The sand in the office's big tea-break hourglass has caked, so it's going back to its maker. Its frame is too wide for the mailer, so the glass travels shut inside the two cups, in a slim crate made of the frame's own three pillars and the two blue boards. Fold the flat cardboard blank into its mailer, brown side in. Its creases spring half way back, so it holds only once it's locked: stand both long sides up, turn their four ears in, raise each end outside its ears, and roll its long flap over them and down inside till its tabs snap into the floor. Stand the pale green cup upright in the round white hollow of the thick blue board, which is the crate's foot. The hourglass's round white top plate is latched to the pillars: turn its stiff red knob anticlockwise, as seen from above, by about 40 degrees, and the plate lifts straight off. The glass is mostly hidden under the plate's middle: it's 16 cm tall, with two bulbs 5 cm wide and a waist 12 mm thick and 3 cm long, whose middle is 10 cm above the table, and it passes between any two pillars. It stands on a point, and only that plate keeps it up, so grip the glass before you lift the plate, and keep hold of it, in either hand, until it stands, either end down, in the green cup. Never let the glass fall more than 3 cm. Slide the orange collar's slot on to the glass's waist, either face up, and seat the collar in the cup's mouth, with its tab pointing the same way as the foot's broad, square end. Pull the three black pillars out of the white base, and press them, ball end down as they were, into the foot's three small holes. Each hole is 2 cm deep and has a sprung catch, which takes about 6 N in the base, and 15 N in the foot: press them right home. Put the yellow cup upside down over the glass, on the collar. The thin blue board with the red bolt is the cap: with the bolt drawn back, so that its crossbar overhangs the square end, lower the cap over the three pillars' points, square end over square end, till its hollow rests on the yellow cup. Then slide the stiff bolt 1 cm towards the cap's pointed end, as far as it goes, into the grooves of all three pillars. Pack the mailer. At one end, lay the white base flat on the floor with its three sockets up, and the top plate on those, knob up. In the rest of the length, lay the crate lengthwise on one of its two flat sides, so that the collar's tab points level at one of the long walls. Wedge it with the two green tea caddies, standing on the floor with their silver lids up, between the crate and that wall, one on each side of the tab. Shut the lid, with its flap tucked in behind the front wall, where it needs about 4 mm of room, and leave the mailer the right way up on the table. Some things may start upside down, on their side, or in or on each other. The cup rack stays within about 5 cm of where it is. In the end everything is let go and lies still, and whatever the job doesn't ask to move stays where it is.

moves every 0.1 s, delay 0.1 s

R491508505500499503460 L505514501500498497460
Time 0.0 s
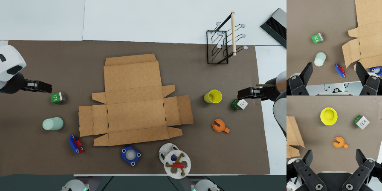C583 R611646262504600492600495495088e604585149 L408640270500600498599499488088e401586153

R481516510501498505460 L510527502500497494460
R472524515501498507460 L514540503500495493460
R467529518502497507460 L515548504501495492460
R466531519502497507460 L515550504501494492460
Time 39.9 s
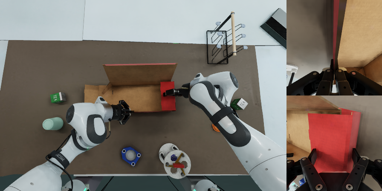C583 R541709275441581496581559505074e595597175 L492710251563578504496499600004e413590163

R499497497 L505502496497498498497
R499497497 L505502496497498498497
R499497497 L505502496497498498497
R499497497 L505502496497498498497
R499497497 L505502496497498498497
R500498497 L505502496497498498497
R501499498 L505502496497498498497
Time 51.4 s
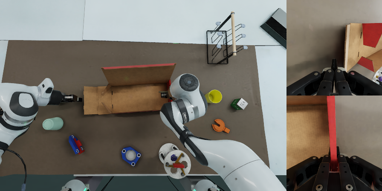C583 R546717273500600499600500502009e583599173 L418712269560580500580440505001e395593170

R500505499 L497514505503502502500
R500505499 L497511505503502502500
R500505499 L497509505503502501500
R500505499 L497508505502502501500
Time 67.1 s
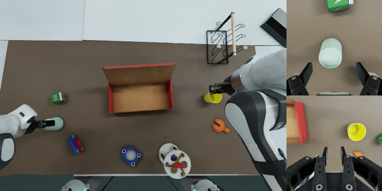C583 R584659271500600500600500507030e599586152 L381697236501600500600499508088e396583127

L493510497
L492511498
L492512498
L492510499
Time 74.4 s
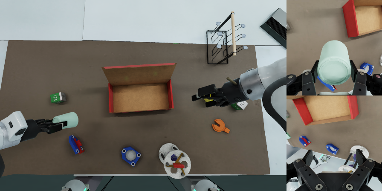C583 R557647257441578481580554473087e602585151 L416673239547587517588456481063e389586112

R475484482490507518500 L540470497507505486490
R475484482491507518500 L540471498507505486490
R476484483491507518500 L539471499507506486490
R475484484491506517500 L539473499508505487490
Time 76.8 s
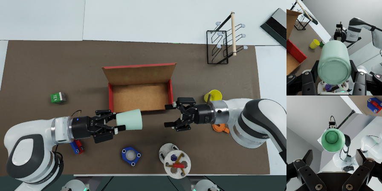C583 R521639244400502493506568427087e603584143 L490636241598513512518426435063e381585131

R498489501503500503500 L516500508502504495490
R499493500 L514501507503504495490
R500496501 L512501507503504495490
R501498501 L512502507503503495490
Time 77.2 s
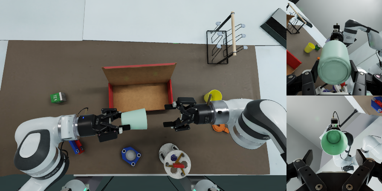C583 R520636244400500494505570429087e603583143 L494635241599506510511428432063e384584135

L512502506502504496490
L513503506502504496490
L511503506502503497490
L508504506
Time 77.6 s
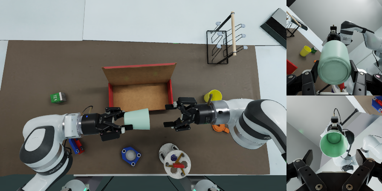C583 R520636244400500494504571429087e603583142 L497635241600500507505429430063e387584138

L506504505
L504503504
L503502504
L502503504
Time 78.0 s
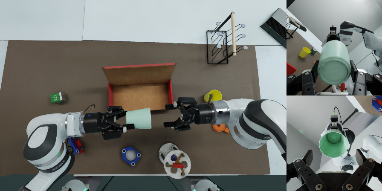C583 R520636244400500494504571429087e603583142 L498635242600499507504430429063e389584139

L502503502
L501503501
L501502500
hold
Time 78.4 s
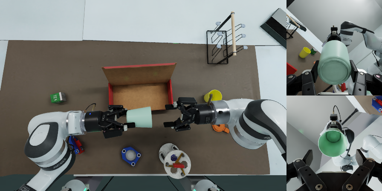C583 R520636244400500494504571429087e603583143 L499636243600500506504430429063e390584140

R500501501
R500502501 L499500498
R500502501 L499500498
L499500498
L499500498
L499500498
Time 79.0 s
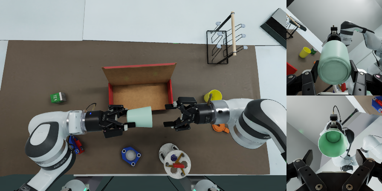C583 R520636245400500494504570429087e603583143 L499636243600500506504430429063e390584140

L499500498
L499500498
L499500498
L499499499
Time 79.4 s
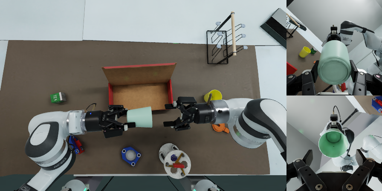C583 R520636245400500493504570429087e603584143 L499636243600500506504429429063e390584140

L499499499
L498499499
R491499498 L498498499
R482498497 L499498499
R473498497 L499498499
R469499498 L499498499
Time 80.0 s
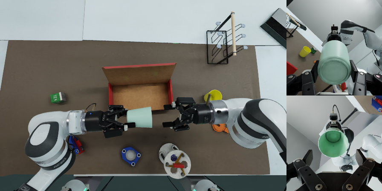C583 R517636243400499492505571429087e602584143 L499636243600500506504429429063e390584140

R470500501 L499498499
R478501503 L499498499
R482501504 L499498499
R485501505499503500500 L499498499
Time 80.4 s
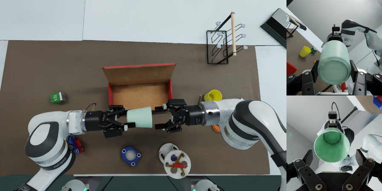C583 R510635242400500491506571430087e601584143 L499636243600500506504429429063e390584140

R485501505499503500500 L499499499
R485501504
R485501503
R485501504
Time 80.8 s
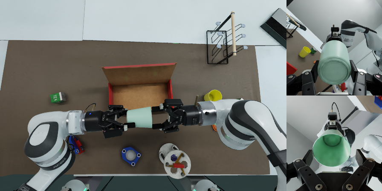C583 R508635242400499492505571429087e600584144 L498636243600500506504430429063e390584140

R486501504
R488501504
R490501504
R492501504
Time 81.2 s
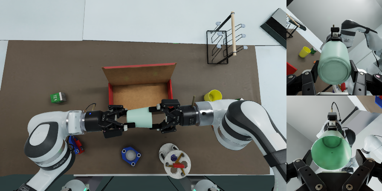C583 R506635242400499491506570429087e600584144 L498636243600500506504430429063e390584140

R493501505
R494501505
R495501503
R497500502
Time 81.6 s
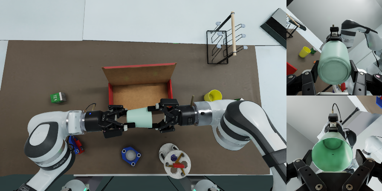C583 R504636243400500493505570429087e600584144 L498636243600500506504429429063e390584140

hold
R500500501500500500460
R501500500500500500460
R501500500500500500460
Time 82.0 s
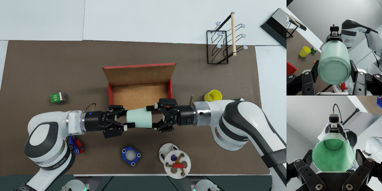C583 R504636243400500494504570429077e600584144 L498636243600500506504429429063e390584140

R501500500500500500460
R501500500500500500460
R501500500500500500460
hold
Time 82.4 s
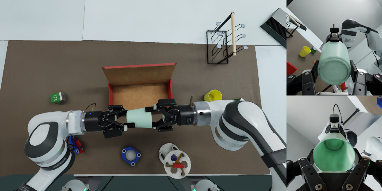C583 R504636243400500494504570429077e600584144 L498636243600500506504429429063e390584140

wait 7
L500499500500500500523
L500499500500500500523
L500499500500500500523
L500499500500500500516
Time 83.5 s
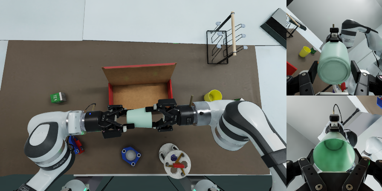C583 R504636244400500494504570429077e600584144 L498635243600500506504430429081e389584140

hold
R499500498 L501504500
R498500498 L501504501
R498500498 L501504501
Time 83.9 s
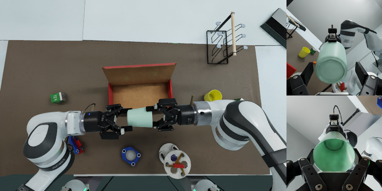C583 R504636244400500494504570429077e600584144 L498635242600500506504429429086e389584140

R499500498 L501503502
L501502502
L501502502
L501502502
R515500500 L486502501
R529500501 L471502500
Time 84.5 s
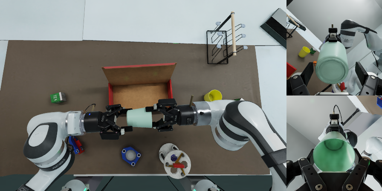C583 R504636244400500494504570429077e600584144 L498636242600500506504430429086e389584139

R529500501 L472501499
R531510488501499492490 L465497495496498505500
R529519476502498483490 L461495492493496511500
R522514474502498485490 L468492492494496509500
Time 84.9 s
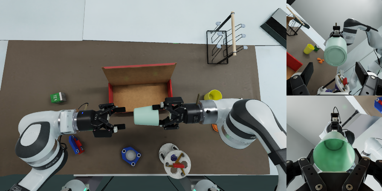C583 R511639244400505493509571430077e601584143 L488639244599509507511428432086e386584136

R512513468502500483490 L467489490495494510500
R504517463502500481490 L467493489494494512500
R499519463502500482490 L470497490494494512500
R494522460503500481490 L468496491494494513500
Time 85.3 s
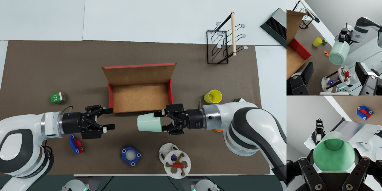C583 R513645237403522491522570432077e603583136 L478637243597523512525426437086e380586128

R492525459503500479490 L466498492494494514500
R493523464502500481490 L470499493494494512500
R492524464503501480490 L468498493493494513500
R492526464503501479490 L466500492493493514500
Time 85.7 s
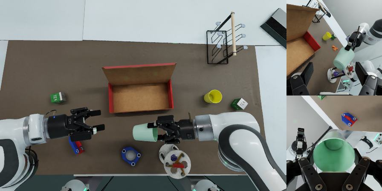C583 R508652227409539490535566433077e604582128 L468637242591538515540428443086e377587120

R494523468503501481490 L470500493494494513500
R493524467504500480490 L469498494494494513500
R492525467504500479490 L468498493493494514500
R494523471504501482490 L472498493493495512500
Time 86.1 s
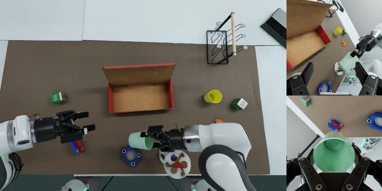C583 R503660218418557490549559436077e603582123 L458638242582554519556433451086e378588114

R492524470504501481490 L470496494492495513500
R493527470504501479490 L468496494491495514500
R495523474504501481490 L472496495492495513500
R493524474505501481490 L470495495492495513500
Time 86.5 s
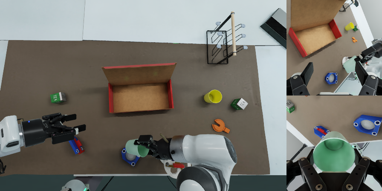C583 R498669209431571490560550438077e601583120 L448639241571567520569439460086e381588110

R493527474505501480490 L468496495492495515500
R495524477505501482490 L471497495492496513500
R493527478505501481490 L470496495492495514500
R492531479505500480490 L468497496491495515500
